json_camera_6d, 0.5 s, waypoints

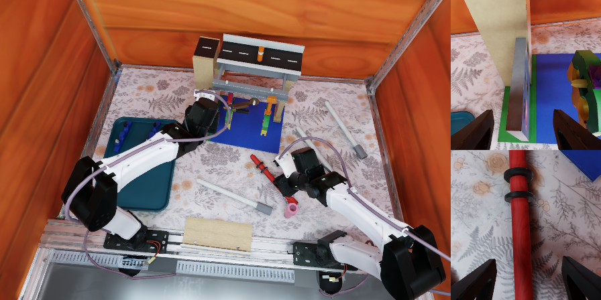R 194 98 941, -31 3 95, 81 -51 28, 54. L -64 -129 908, 11 -48 87, 98 18 -2, 50. Camera 940, 2 -47 -88
{"right": {"position": [0.194, 0.098, 0.941], "rotation": [-0.496, -0.859, -0.129, 0.812, -0.512, 0.280], "gripper": 0.054}, "left": {"position": [-0.064, -0.129, 0.908], "rotation": [0.151, -0.855, -0.496, 0.983, 0.184, -0.018], "gripper": 0.050}}

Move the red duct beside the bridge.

{"right": {"position": [0.189, 0.102, 0.941], "rotation": [-0.513, -0.846, -0.144, 0.794, -0.531, 0.295], "gripper": 0.055}, "left": {"position": [-0.128, -0.152, 0.894], "rotation": [0.183, -0.887, -0.424, 0.981, 0.193, 0.019], "gripper": 0.051}}
